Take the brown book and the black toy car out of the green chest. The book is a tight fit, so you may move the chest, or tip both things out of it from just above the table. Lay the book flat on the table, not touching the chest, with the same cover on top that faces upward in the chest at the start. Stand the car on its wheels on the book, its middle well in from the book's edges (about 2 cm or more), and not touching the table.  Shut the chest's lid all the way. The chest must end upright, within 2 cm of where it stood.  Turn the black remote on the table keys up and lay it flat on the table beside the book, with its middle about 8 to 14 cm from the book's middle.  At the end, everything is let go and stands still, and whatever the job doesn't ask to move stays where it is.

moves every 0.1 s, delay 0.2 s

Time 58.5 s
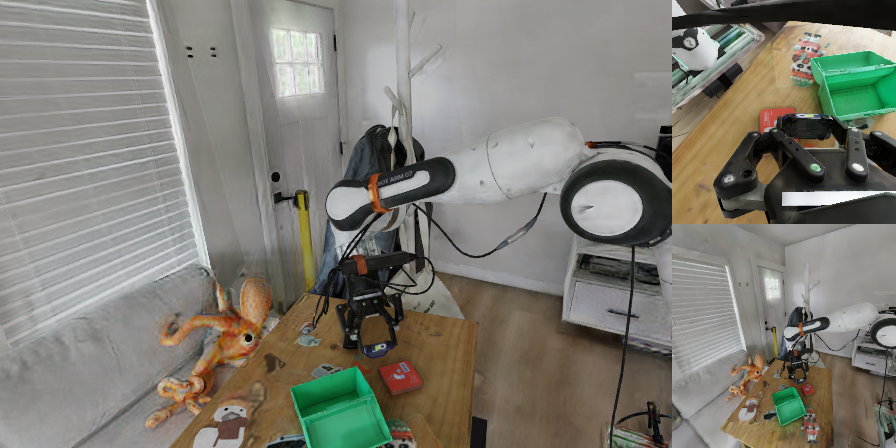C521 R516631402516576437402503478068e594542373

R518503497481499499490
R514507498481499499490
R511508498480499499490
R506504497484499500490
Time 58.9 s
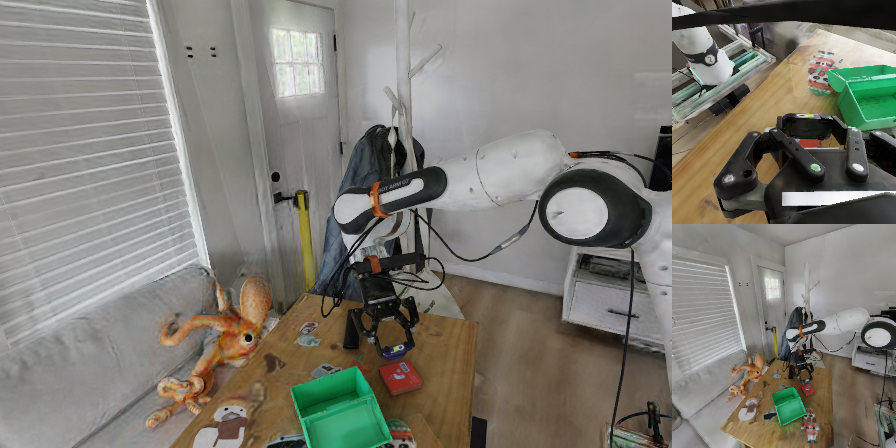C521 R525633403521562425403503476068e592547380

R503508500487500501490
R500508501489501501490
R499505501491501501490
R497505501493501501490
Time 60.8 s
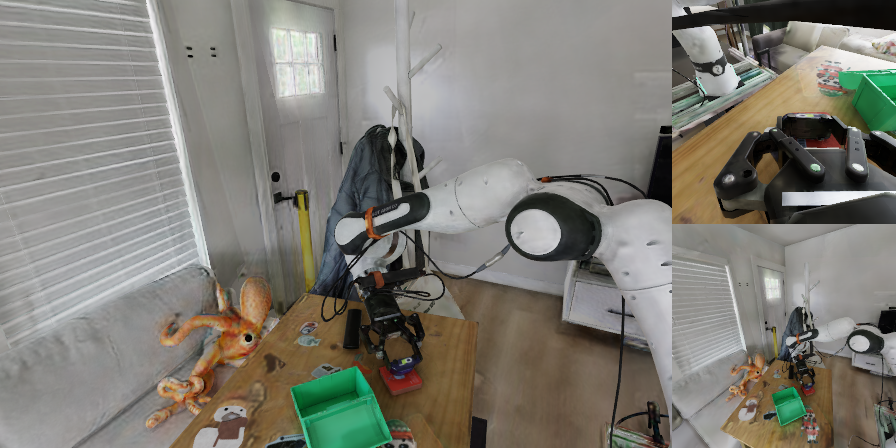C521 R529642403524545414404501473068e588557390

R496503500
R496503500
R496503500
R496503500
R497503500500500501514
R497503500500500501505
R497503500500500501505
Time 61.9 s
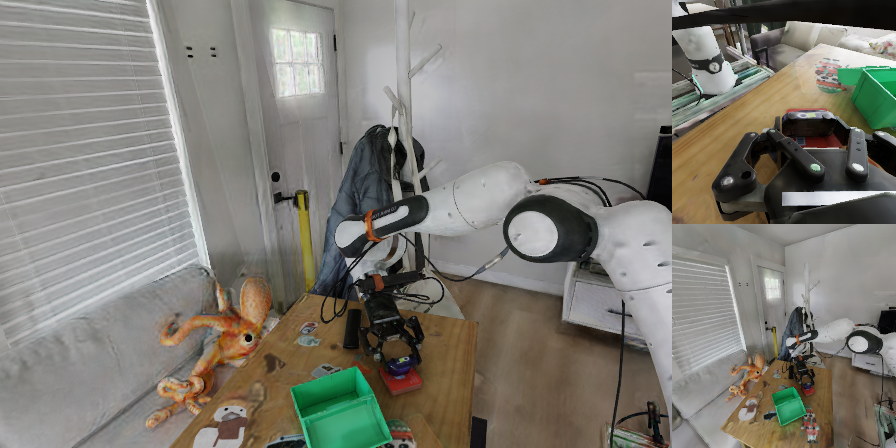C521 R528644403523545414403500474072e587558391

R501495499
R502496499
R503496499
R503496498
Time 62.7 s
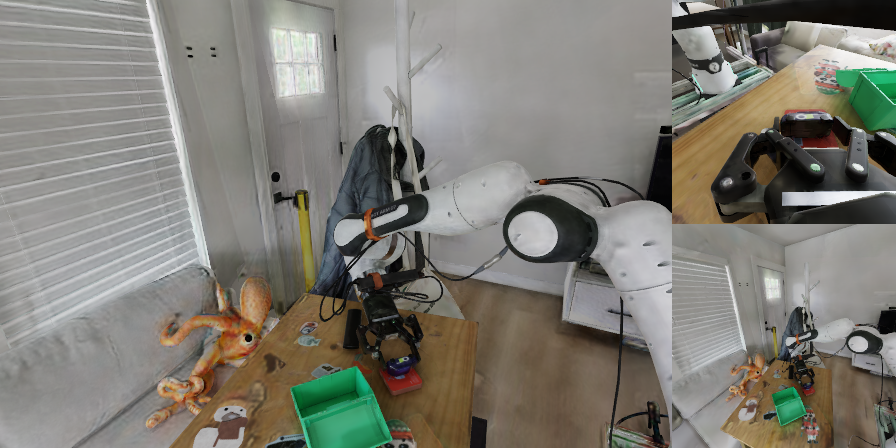C521 R527643403523545414404499474079e587558391

hold
hold
hold
hold
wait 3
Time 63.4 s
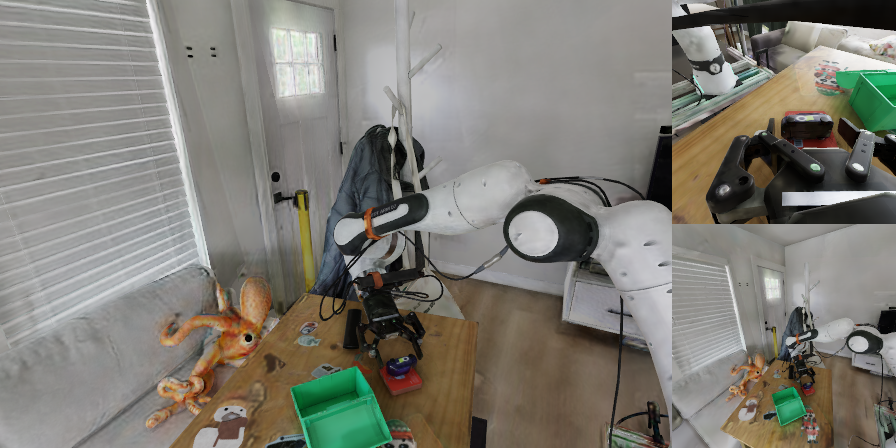C521 R527642403523545414404500474087e587558390

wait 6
R500499501504500501500
R500499502506500502500
R499499503512500503500
R499500503517500504500
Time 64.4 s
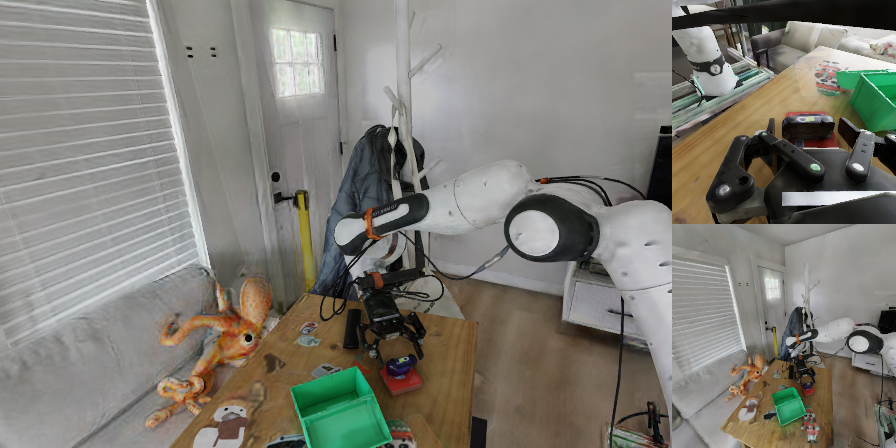C521 R528642403523545414403500474087e588557390

R499501503522500505500
R500501502525499506500
R502502501527499506500
R503502501528499506500
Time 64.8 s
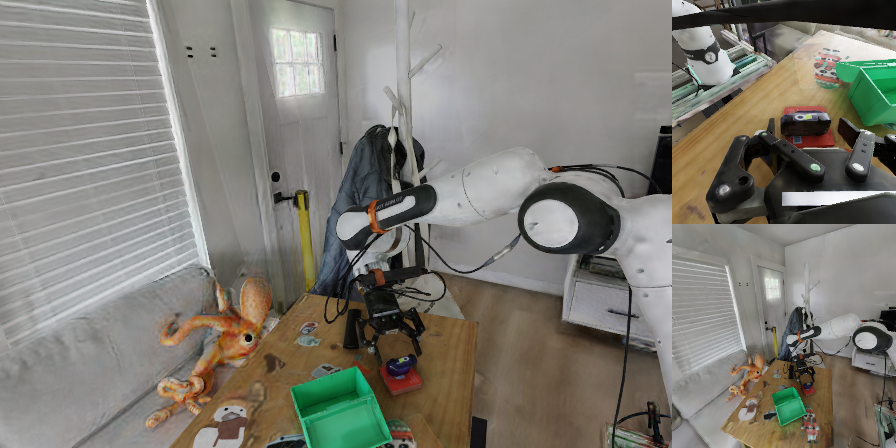C521 R526642404520558421403500475087e591551384

R504503501528499507500
R504503500528499507500
R504502500528500506500
R504501500529500506500
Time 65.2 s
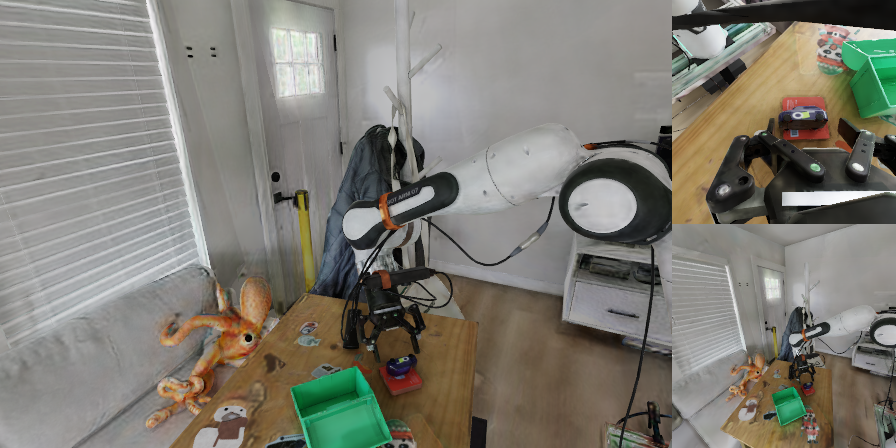C521 R526642406516578440403500474087e597540372

R504501501529500506500
R503500500529500507500
R503500500529499507500
R502500500528499507500
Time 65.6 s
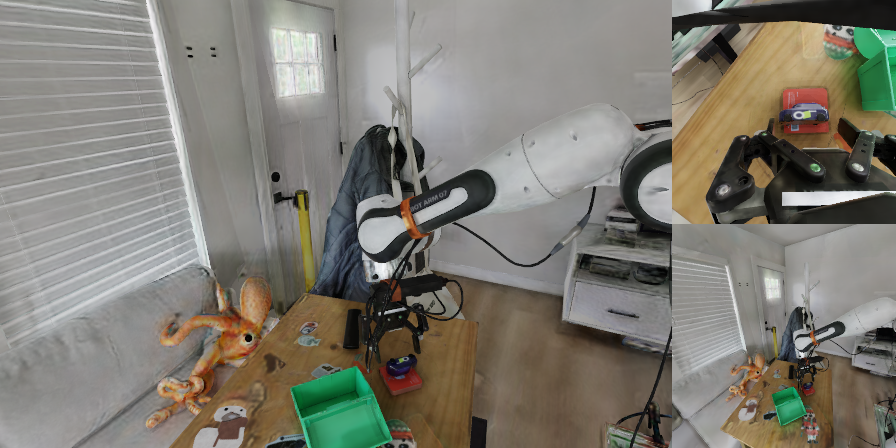C521 R526642407510593463403500475087e605532360

R502499500528499506500
R501499500528500507500
R500499500528500507500
R500498500528499507500
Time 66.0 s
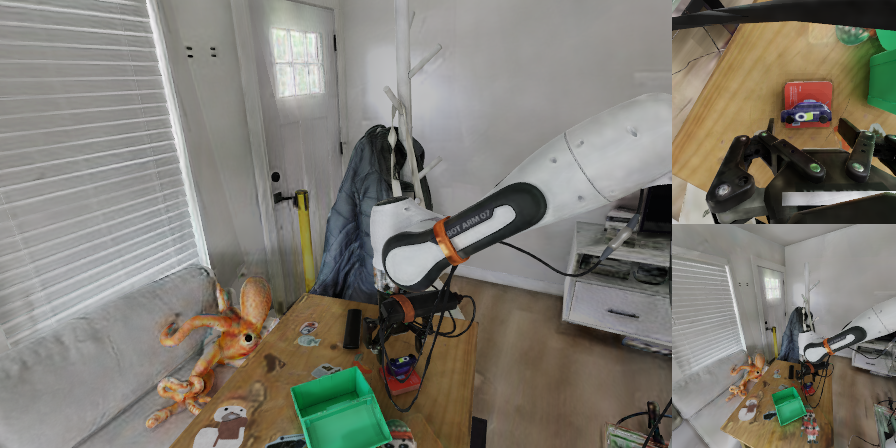C521 R526643408503599490403500475087e614528348

R499498500528499507500
R498497500527499507500
R498499499525499507500
R499500500523499506500
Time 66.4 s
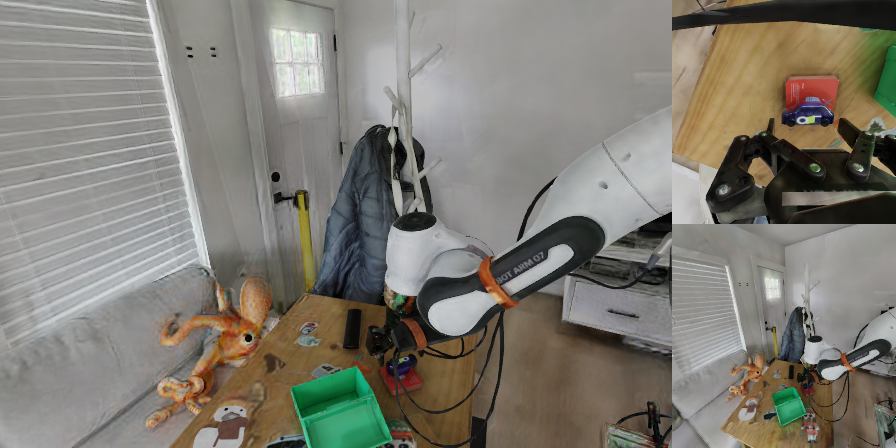C521 R526643408496598518403501475087e621527339

R499501500519499505500
R498502499517499505500
R497501500512499504500
R496501500510499504500
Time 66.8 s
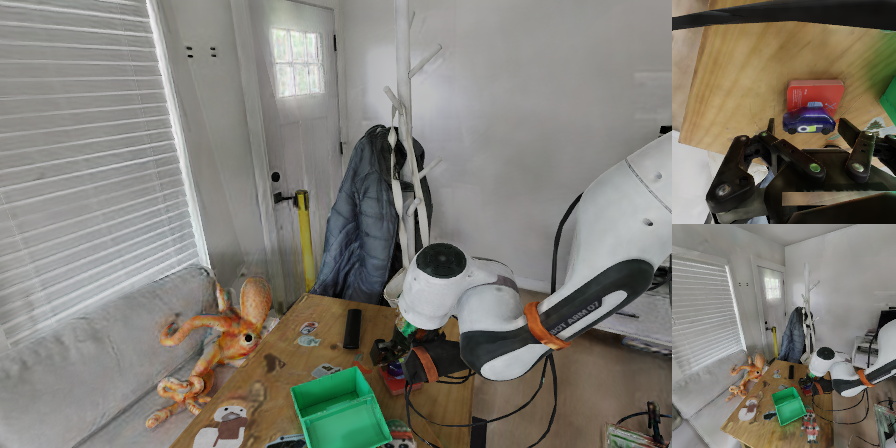C521 R527644407490591540403501475087e623527333

R494500500509499503500
R493498501507499503500
R492497501504499502500
R492496502502499502500
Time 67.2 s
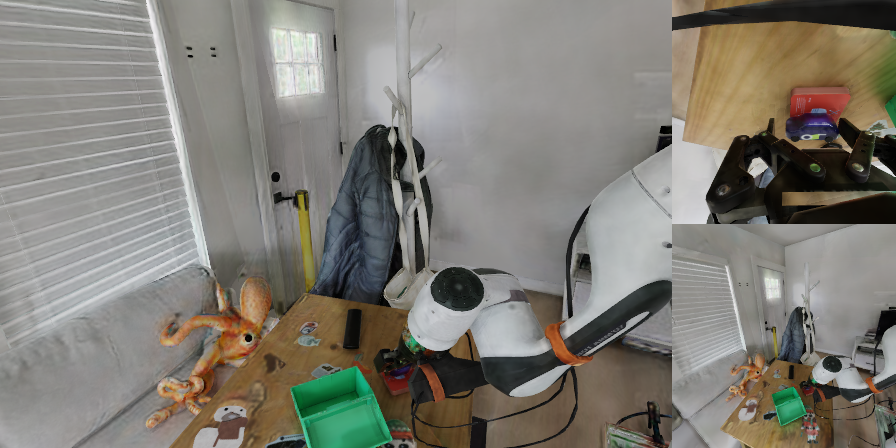C521 R528646406488587549403501475087e623528329

R491495502
R491496502
R491496502501498502500
R492496502
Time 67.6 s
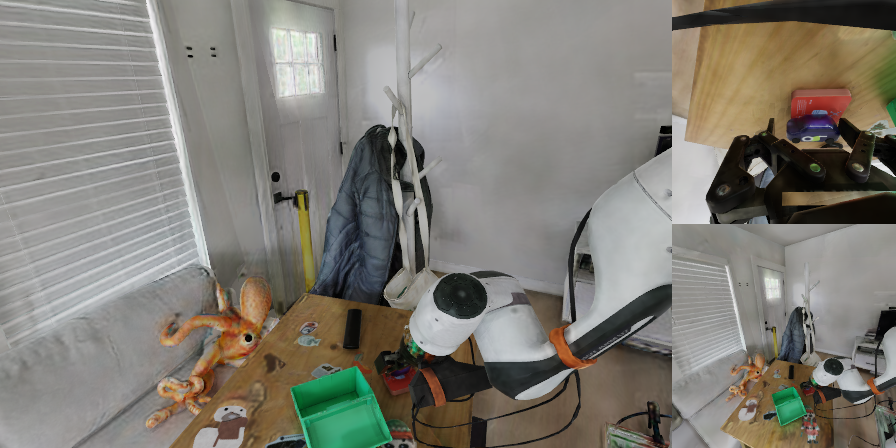C521 R528646406488586550403501476087e623528328

R493497502
R495498502
R496498501
R497499501
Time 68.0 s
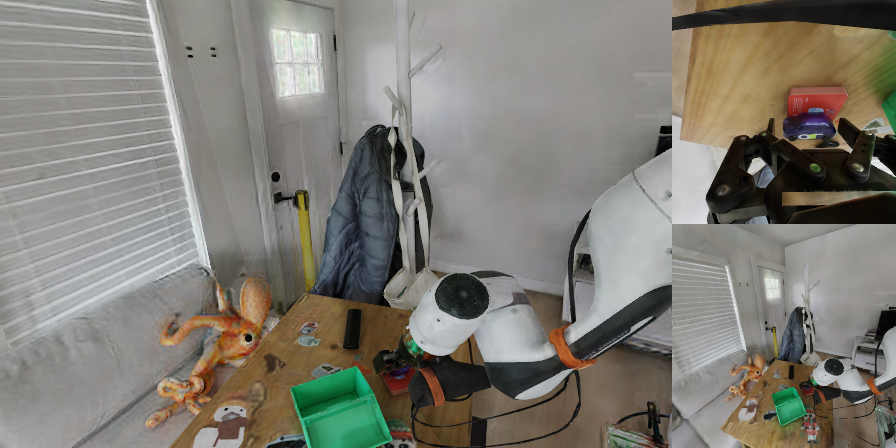C521 R527645406486585551403500474087e622528328

R498500501
hold
hold
hold
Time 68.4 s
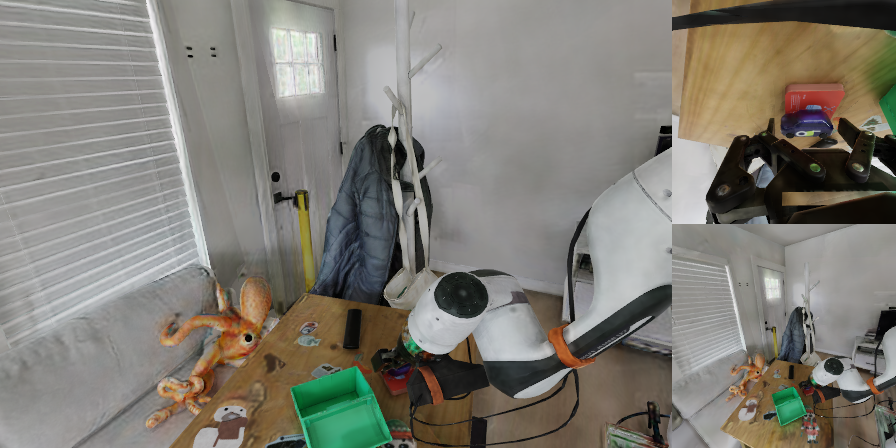C521 R526645407486585551403499474087e622528328

hold
hold
hold
hold
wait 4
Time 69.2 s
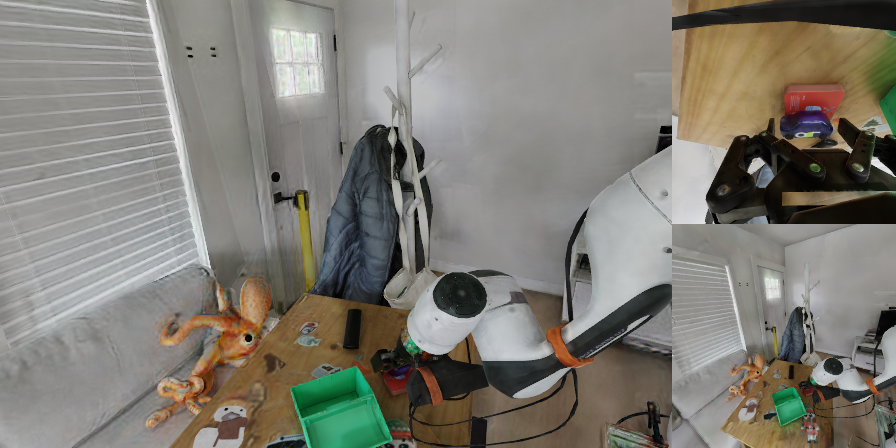C521 R526645407486585550403499474087e622528329

hold
R501500500500500499460
R501500500500500499460
R501500500500500499460
R501500500500500499460
R501500499500500499460
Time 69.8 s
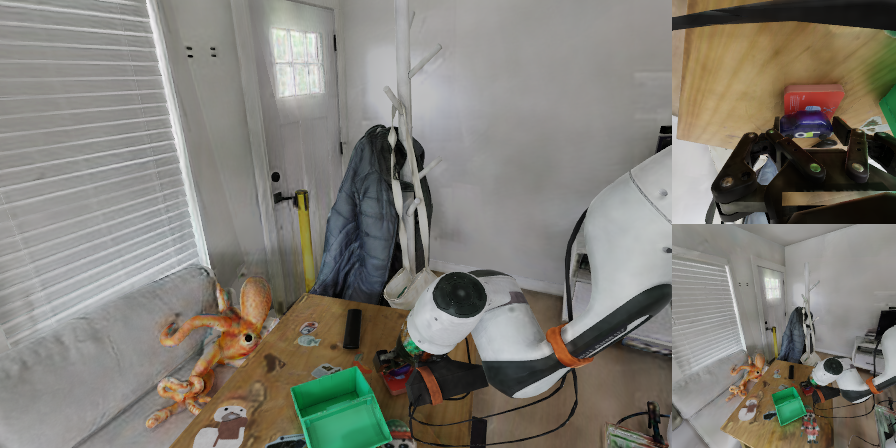C521 R526645407486585550403499474071e622528329

R500500499500500500460
R500500499500500500460
hold
hold
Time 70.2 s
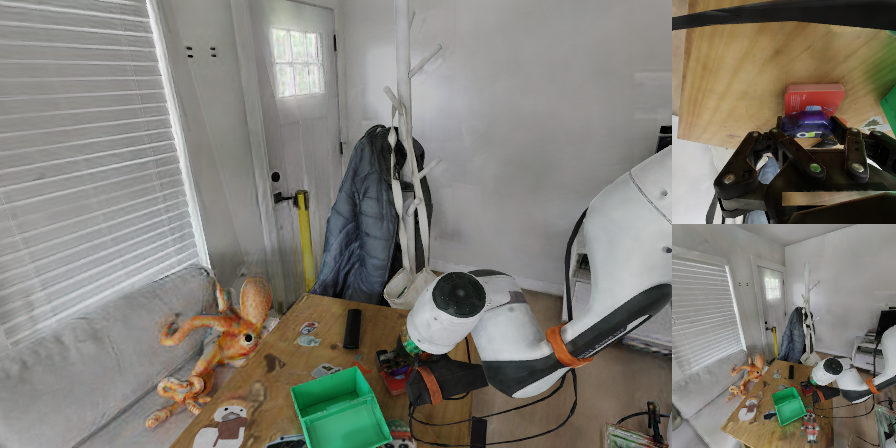C521 R526645407486585551403500474067e622528329

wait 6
R500497499498500499490
R500493498496500499490
R500491496490500498490
R500489495486500497490
R501491495481499496490
R500494494478499495490
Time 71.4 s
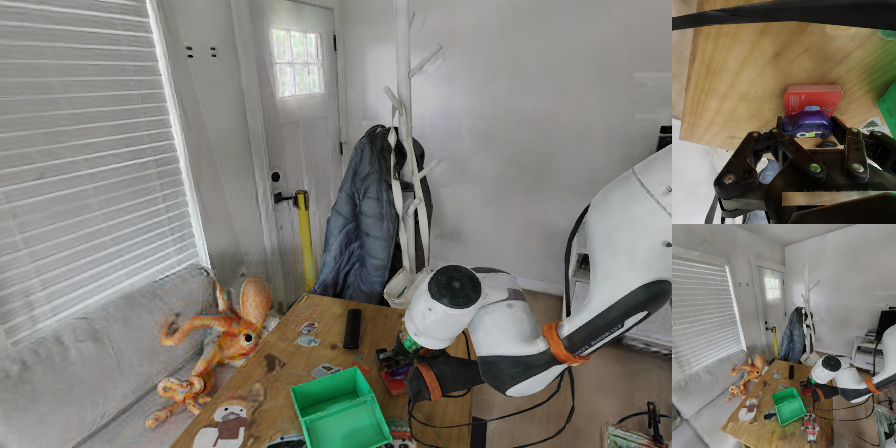C521 R526644406488588546403500475067e623527330

R499496494475499495490
R497498494474499495490
R495499496473499495490
R493499497473499495490
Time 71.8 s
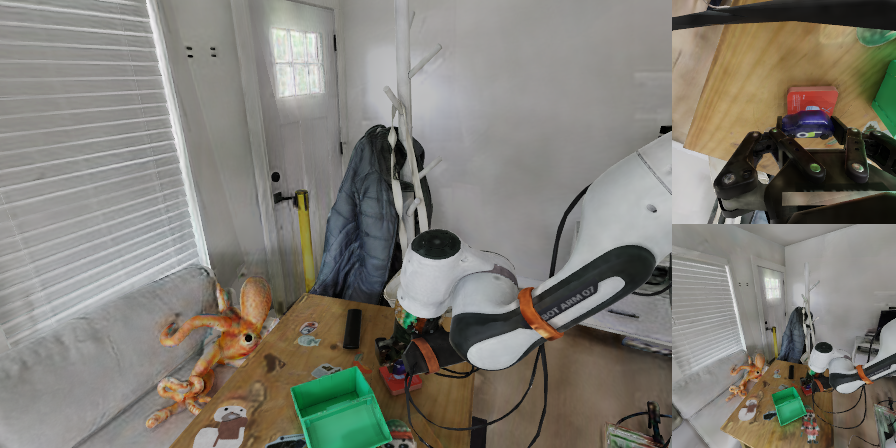C521 R528642404494596527403501475067e625527334

R492498499473499496490
R491497499472499496490
R491497500472500496490
R491497500472500496490
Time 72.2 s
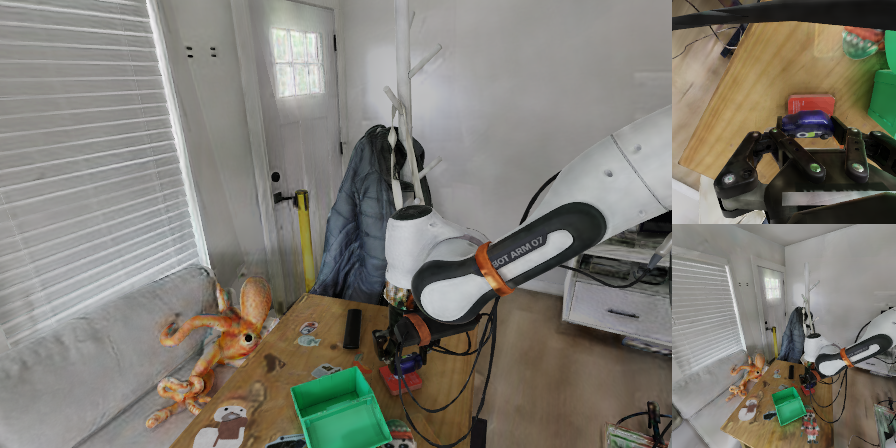C521 R529642402502600501403502474067e621527341

R490497501473500496490
R490497502473500496490
R490498503473501496490
R491498504473501496490
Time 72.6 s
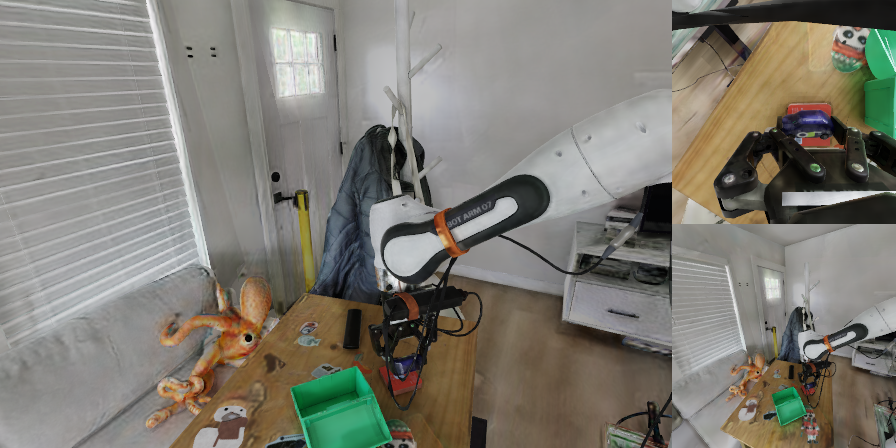C521 R529641400509596474404502474067e613529350

R491498505472501496490
R490498506472501496490
R489498506472501497490
R489498507473502497490
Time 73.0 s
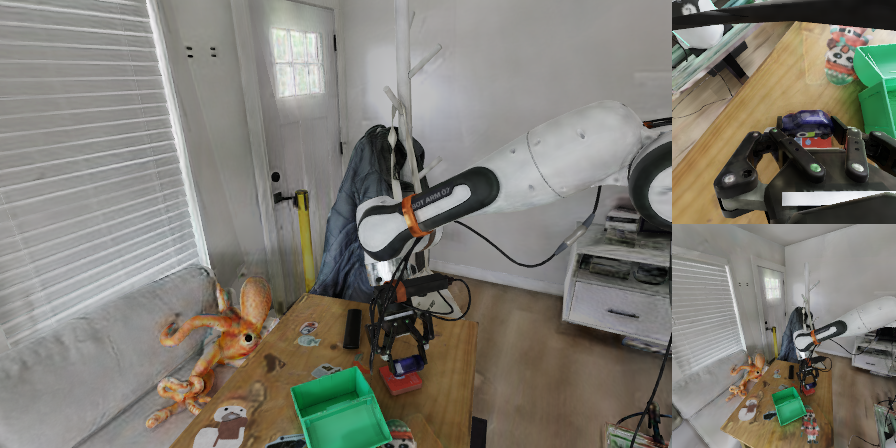C521 R529640398516585450404503473067e603533360

R489498507473502497490
R490498508474502497490
R490500508476502497490
R490502509478502498490
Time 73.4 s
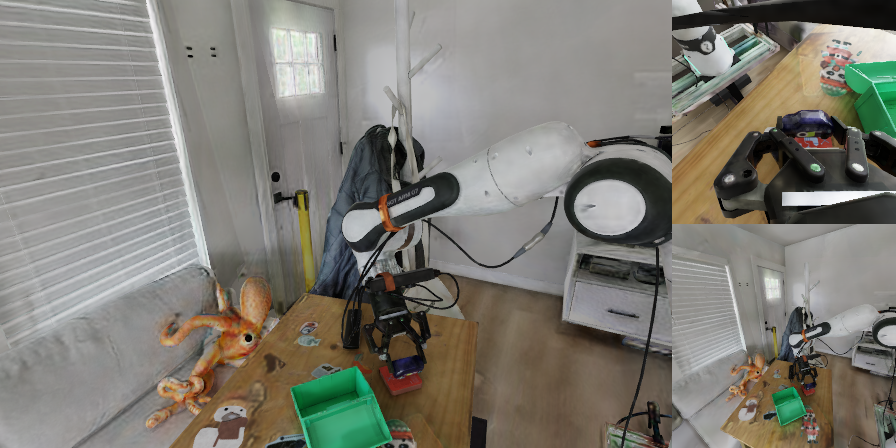C521 R529639397522568430404503473067e594541372

R490503509480502498490
R490503509482502499490
R490505509486502499490
R491506509489502500490
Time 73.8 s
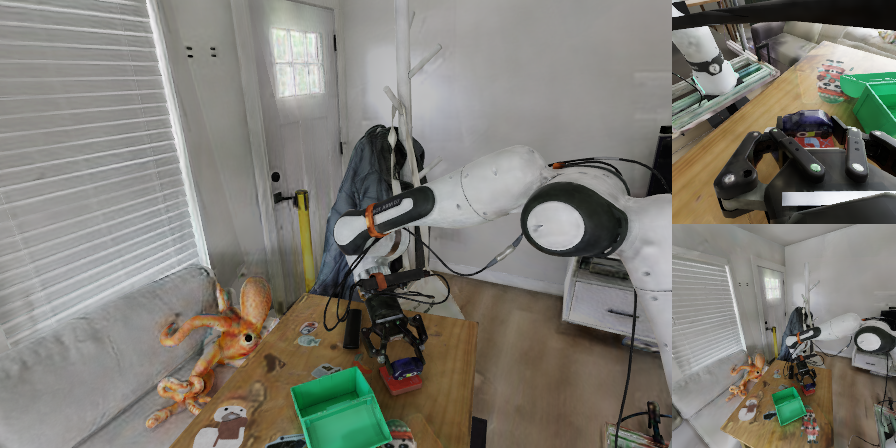C521 R529640397525550417404503473067e588551382

R491504508492502501490
R492504507495502502490
R492504507497502502490
R493502506498502502490
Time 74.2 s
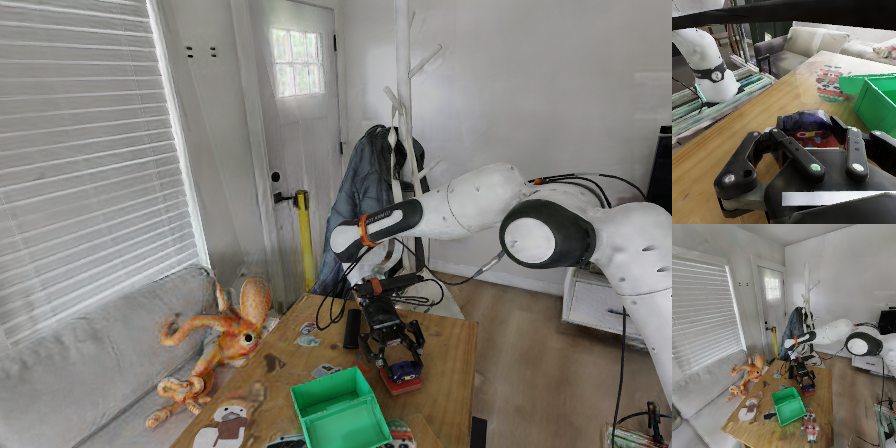C521 R528643398526540412404503472067e584558388

R494500506498502502490
R494499505498502502490
R494499505499503503490
R495499505499503503490
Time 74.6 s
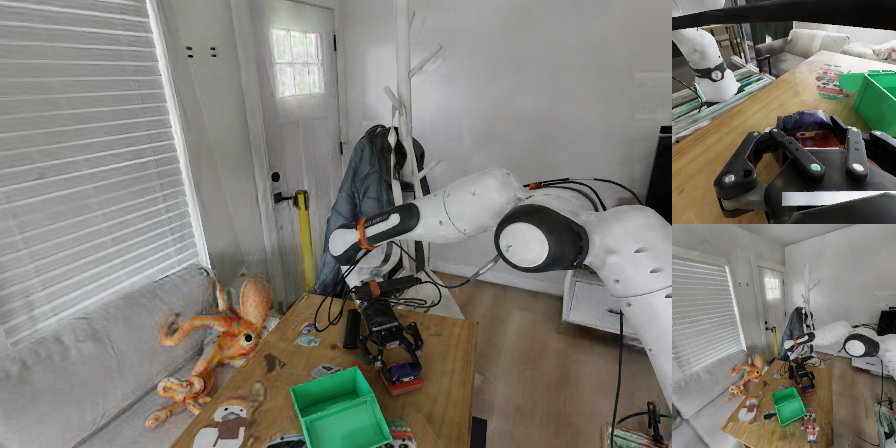C521 R528644399527539412404503472067e583560389

R495499505499503503490
R495500505499502502490
R496501503
R497501501
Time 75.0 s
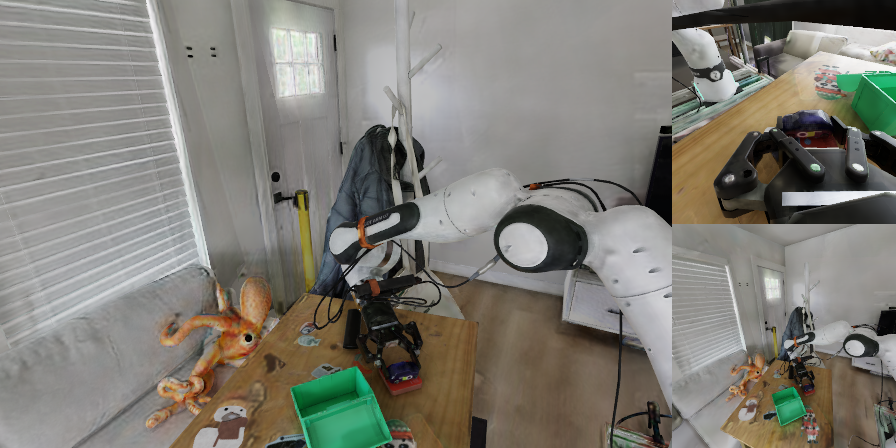C521 R527644399525539411404501473067e583561390

hold
hold
hold
hold
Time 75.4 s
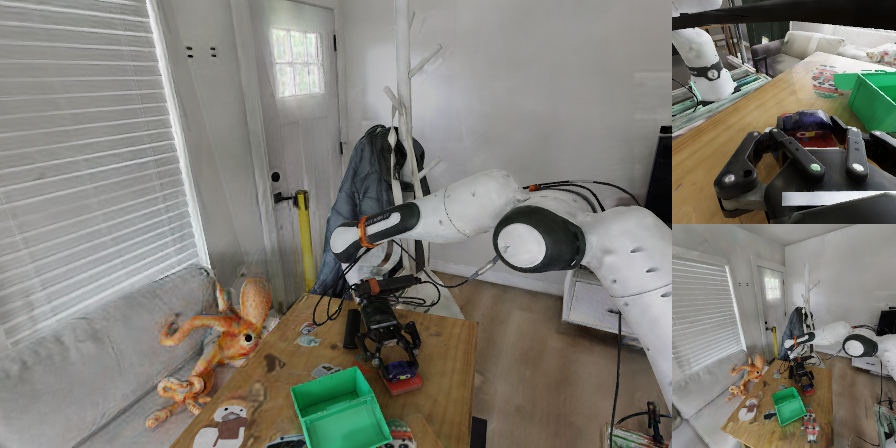C521 R526644400524538411403500474067e584562391

hold
R501500500501500500514
R501500500501500500506
R501500500501500500506
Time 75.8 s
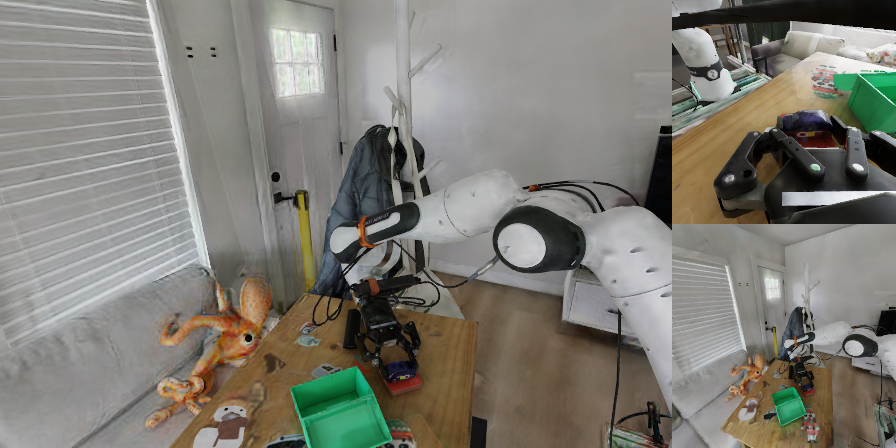C521 R526644400524538411403500474067e584562390

hold
hold
hold
hold
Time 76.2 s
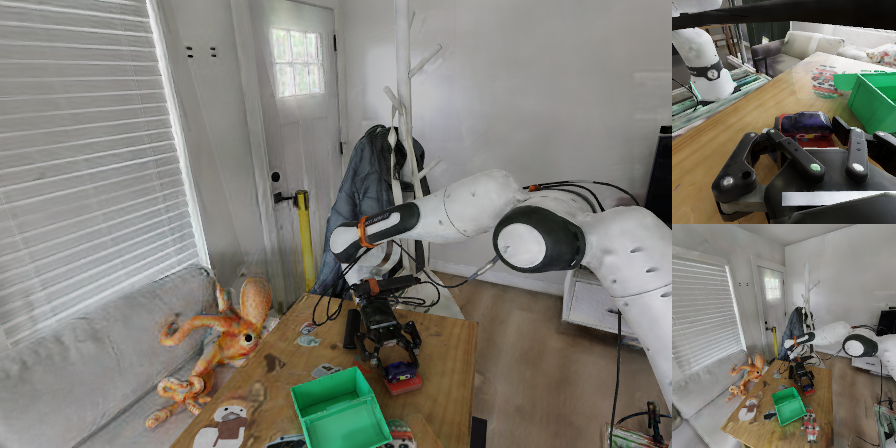C521 R526644400524538411403500474073e584562390

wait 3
R501500500500500499512
R501500499500500499512
R501500499500500499510
hold
hold
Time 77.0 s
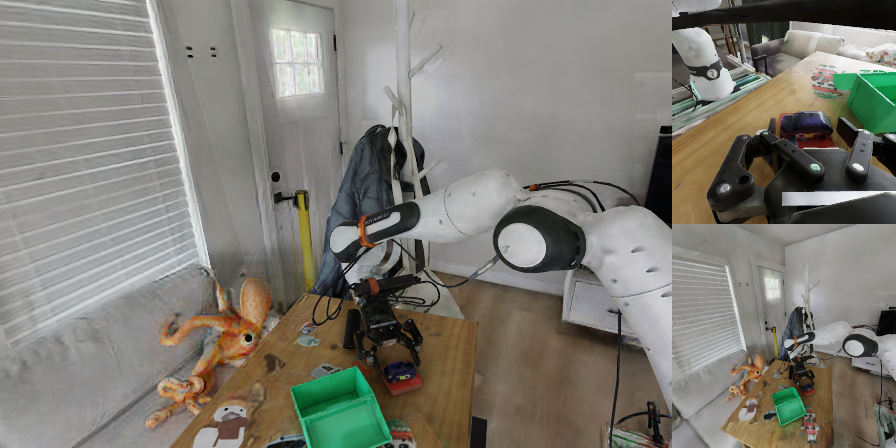C521 R526644400524539411403500474085e584561390

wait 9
R501492500
R501483500500499500500
R502474499500494500494
R502467498500490501494
R501467498501483501484
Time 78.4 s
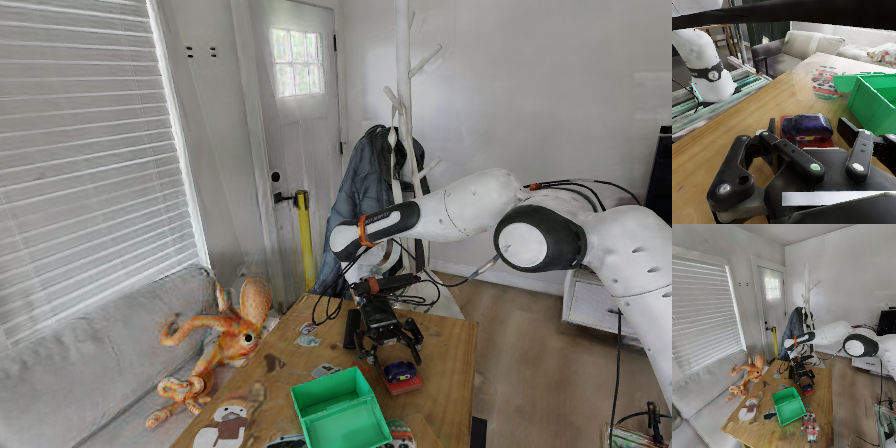C521 R526642400525538411404501473085e584561390

R500470498502477501489
R498475499502473502481
R496478500501471502490
R494481502500470502481
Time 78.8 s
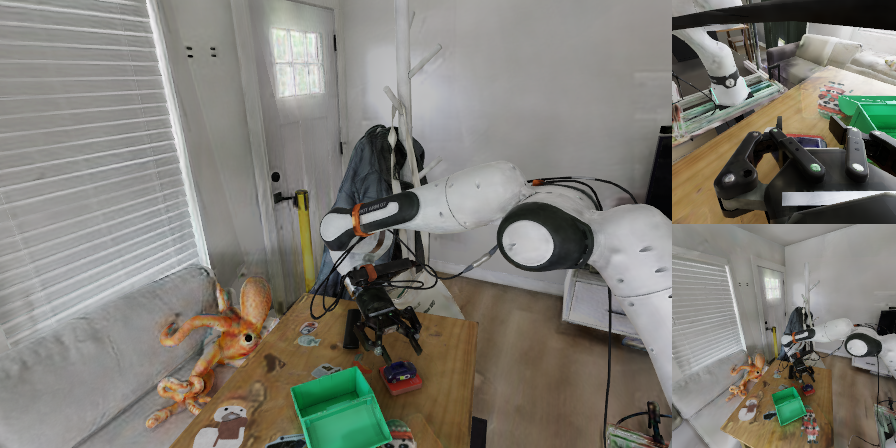C521 R528632397538539416409502460067e582559387

R492483504499470502490
R490484505499470502481
R489484505499471502489
R488486505499471502481
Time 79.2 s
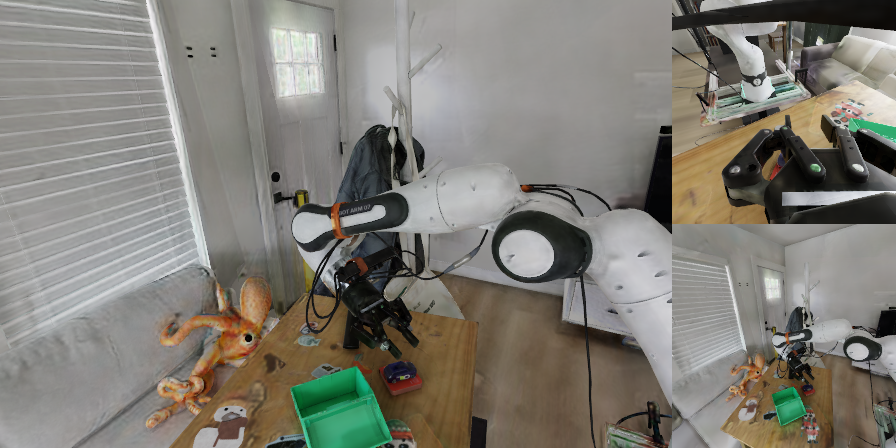C521 R528624394561541431424503435046e576561383

R488487504498471502490
R488492504498471502492
R488496503497471502500
R489500502497472502500
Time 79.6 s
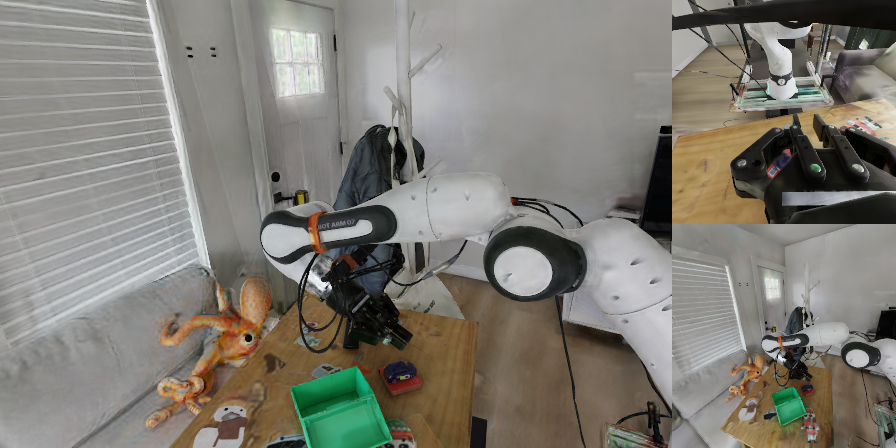C521 R527618393578541453447504415026e569565377

R490502501497472502500
R491503501497472502500
R492504501497472502500
R493505500497471502500
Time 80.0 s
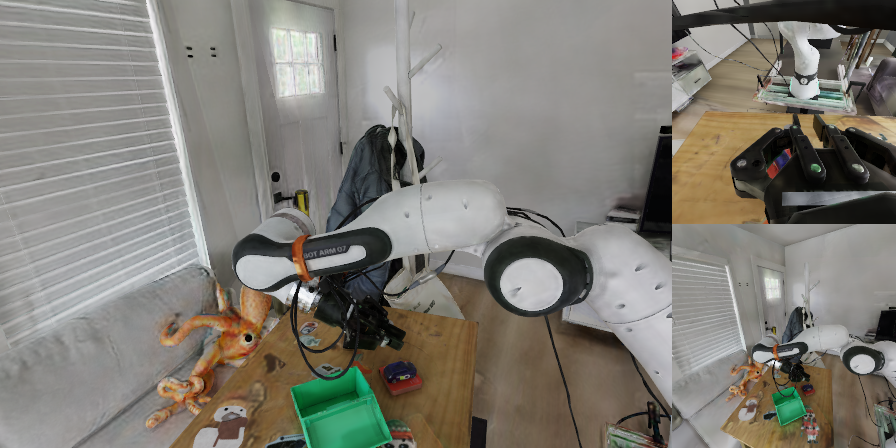C521 R525616392588542477473504404026e565565370

R495504499497470502500
R496502499497470502500
R497501499497469501500
R498501499498469501500
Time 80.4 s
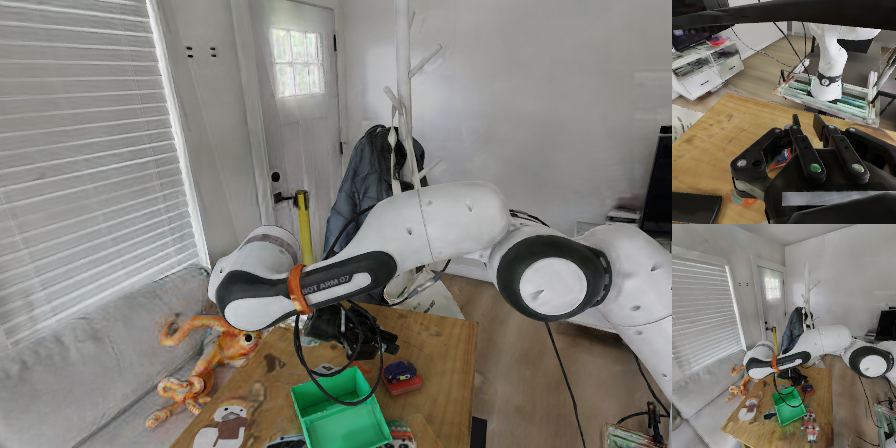C521 R521617391590543502501503400026e565562364

R498501499498469501500
R498502498498469501500
R498501498498469501500
R498501499498469501500
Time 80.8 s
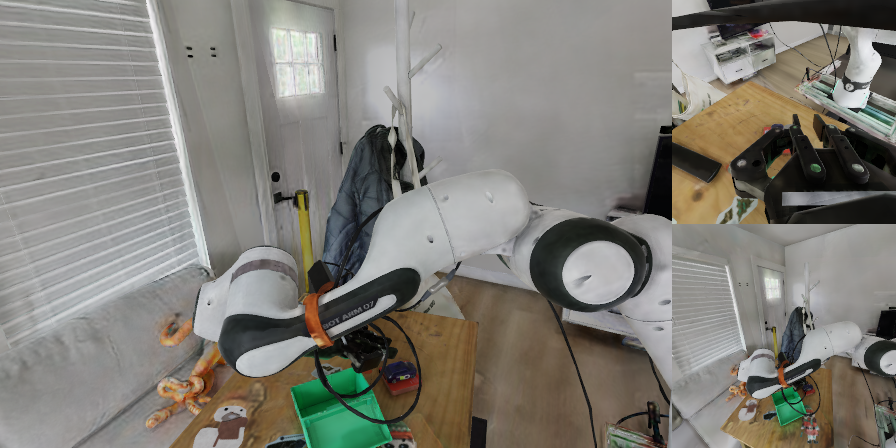C521 R519617389586544527529503404026e569555358

R498501499498468501500
R498500499498468500500
R498500498498468500500
R497499497499468500500
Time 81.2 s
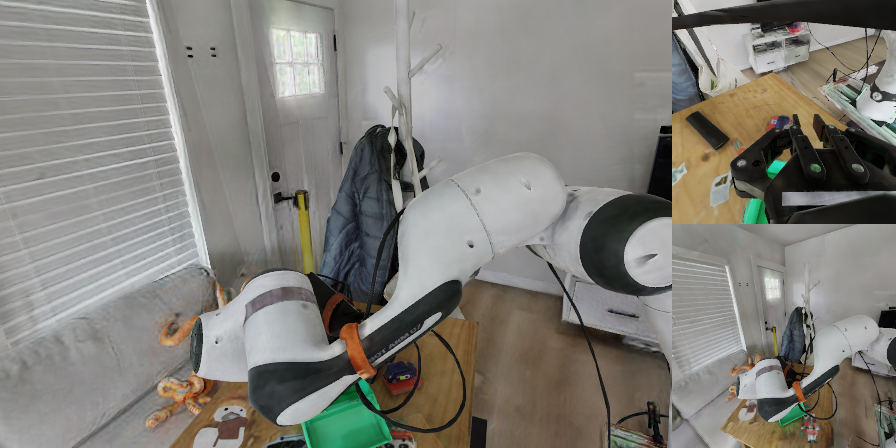C521 R517617386574545550555503416026e576546352

R497499497499468500500
R496499496499468500500
R496499496499468500500
R496500495499468500500
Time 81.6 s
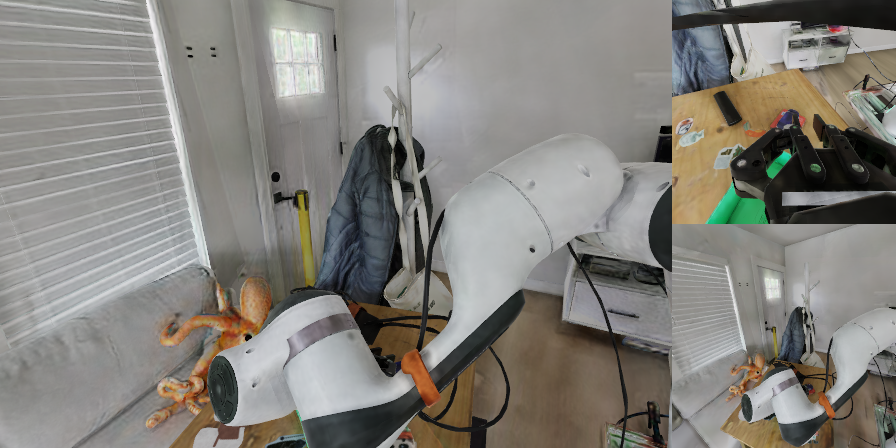C521 R516618384556546569577504436026e586539347

R495500495499468500500
R495503494499468500500
R494506493499468500500
R494510491500468499500
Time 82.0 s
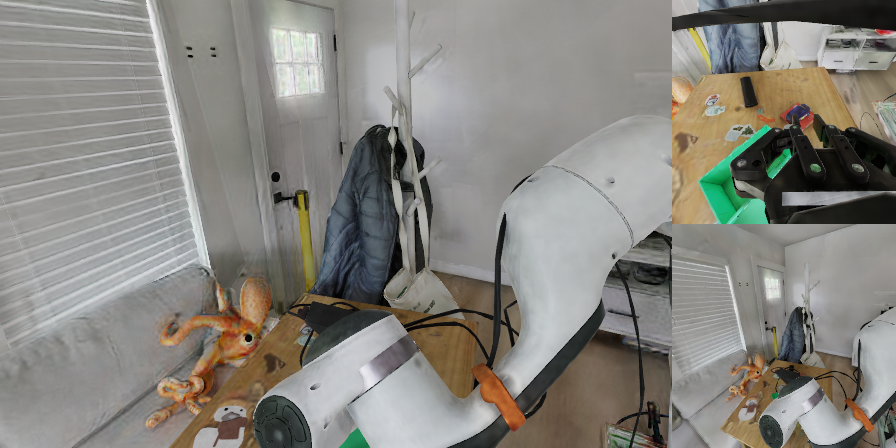C521 R514619382533547582592505461026e598532341

R494512490500468499500
R493513489500469499500
R493512489500472499500
R494508491500477499500
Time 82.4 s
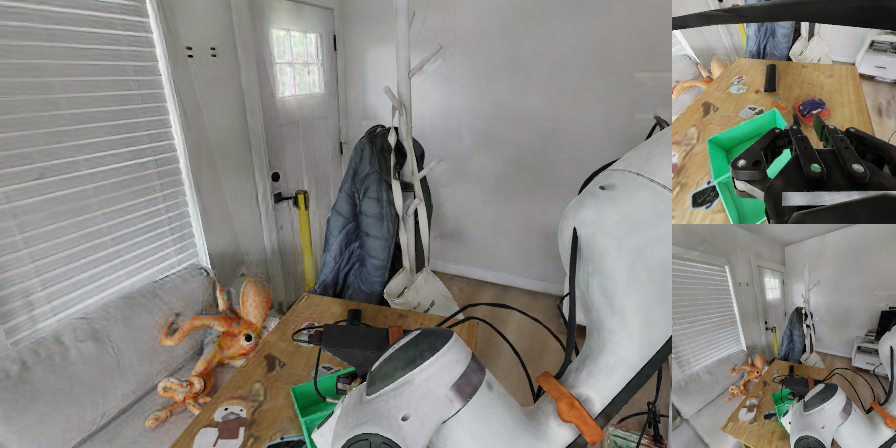C521 R512623379507548587599505489026e610529336

R495506492500480499500
R494504493499482499500
R494503493499483499500
R494502493499484499500
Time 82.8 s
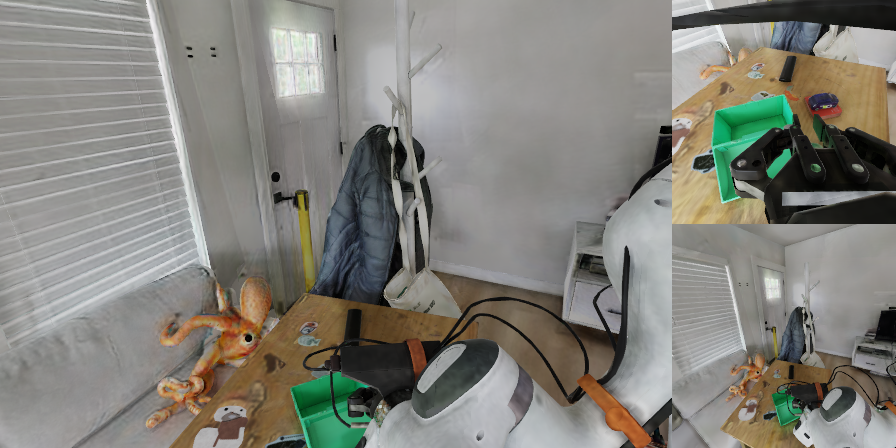C521 R512627376488548587599505510026e619528332

R494502493500485500500
R495503493500484500500
R495501494500487500500
R495499495500491500500
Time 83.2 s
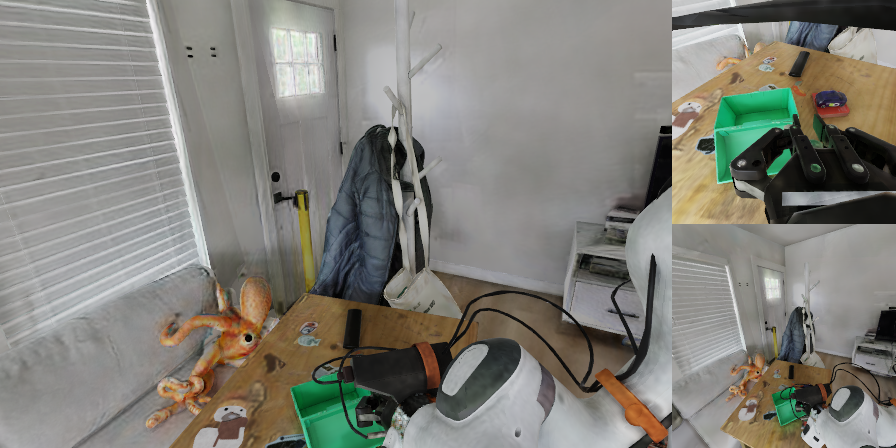C521 R512630375477549584597505524026e624527330

R494496496500494500500
R492495495500496500500
R491496496500496500500
R491496496499497499500
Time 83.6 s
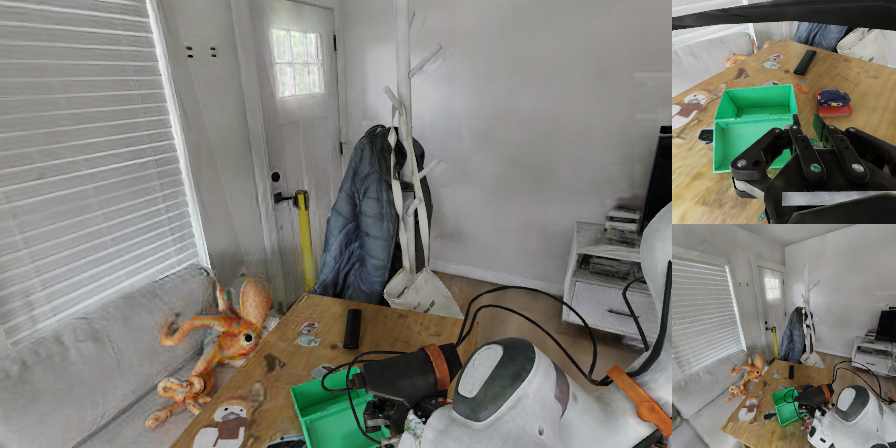C521 R513631375472548583595505530026e628527329

R492497497
R493497499
R494498499
R496499500
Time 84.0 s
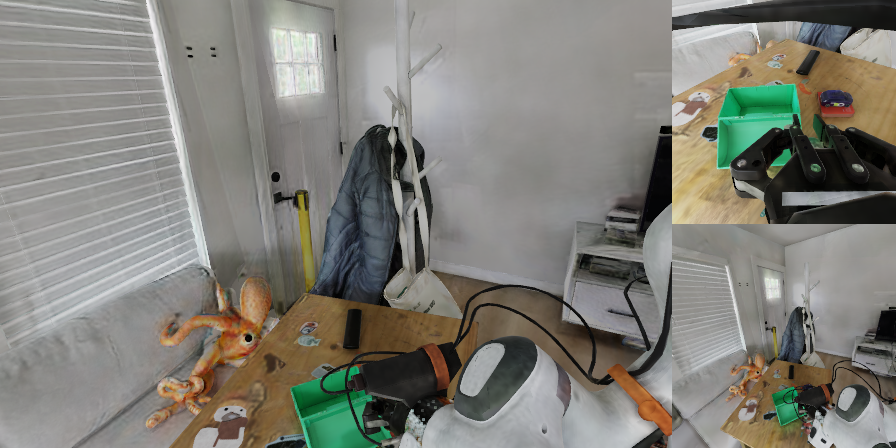C521 R512630374470549582595505532026e628527329

R497500500
R498502500
R499502500
R500503500
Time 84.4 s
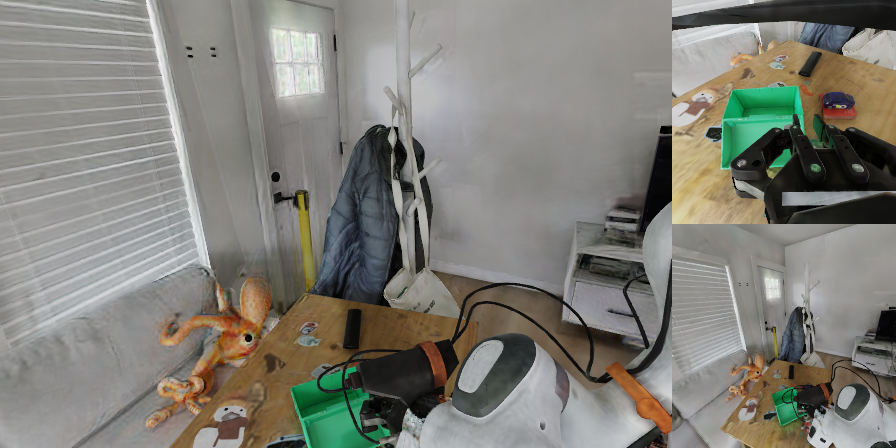C521 R511629374469549582594505533026e628527329

R500503500
R500503500
hold
hold
hold
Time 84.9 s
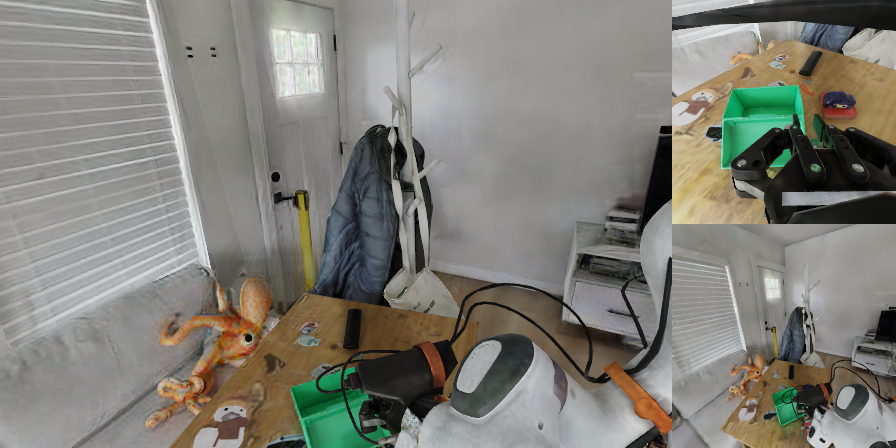C521 R511630374469549581594505533026e628527329

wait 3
R502505500501500501500
R502511500502500501500
R502517500503500502500
R502520500503499502500
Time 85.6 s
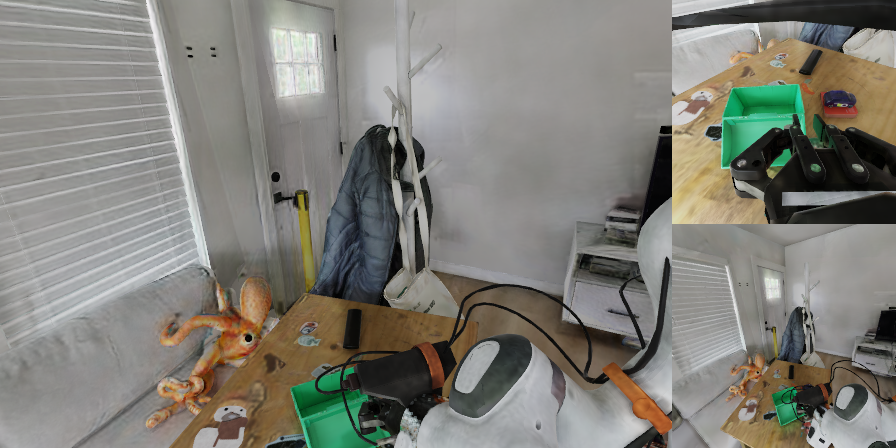C521 R511630374470550581594505532026e627527330

R502520501504499502500
R503515501504499502500
R502511501504499502500
R502509501503499502500
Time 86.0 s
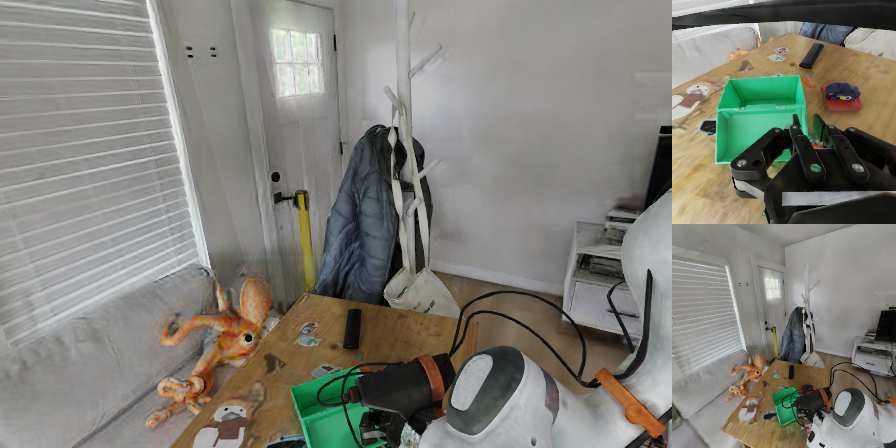C521 R511636373470550581594505533026e623527331

R502508501503499502500
R502507502503499502500
R502507502503499502500
R502507501503499502500
